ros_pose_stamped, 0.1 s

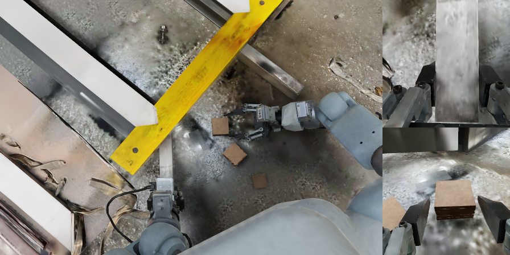R 310 -188 30, 35 84 -41, 92 -39 0, 58. L 230 36 44, 43 -19 -88, -40 -92 0, 33. Camera 130 13 1331, 17 -8 -98, -44 -90 0
right_pose: {position: {x: 0.3098, y: -0.1885, z: 0.0299}, orientation: {x: -0.699, y: -0.463, z: -0.454, w: 0.303}}
right_gripper: {position: 0.0576}
left_pose: {position: {x: 0.2295, y: 0.0363, z: 0.0435}, orientation: {x: 0.949, y: -0.199, z: 0.238, w: 0.051}}
left_gripper: {position: 0.0335}

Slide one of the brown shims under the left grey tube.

right_pose: {position: {x: 0.3108, y: -0.1874, z: 0.0316}, orientation: {x: -0.698, y: -0.462, z: -0.455, w: 0.303}}
right_gripper: {position: 0.0541}
left_pose: {position: {x: 0.2296, y: 0.0362, z: 0.0436}, orientation: {x: 0.949, y: -0.199, z: 0.238, w: 0.051}}
left_gripper: {position: 0.0000}
